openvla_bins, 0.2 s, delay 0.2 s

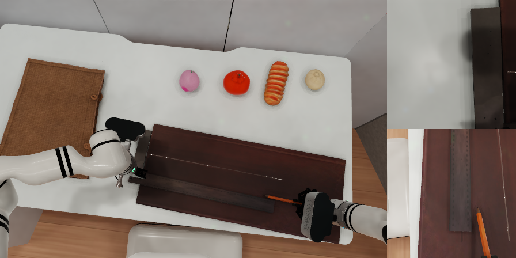R 280 200 858, -25 8 96, 19 -97 13, 7. L -176 136 944, -1 29 96, 98 20 -5, 32. Camera 971, 0 -24 -97

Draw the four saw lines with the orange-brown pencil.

128 128 128 127 128 128 0 128 128 128 128 128 128 0
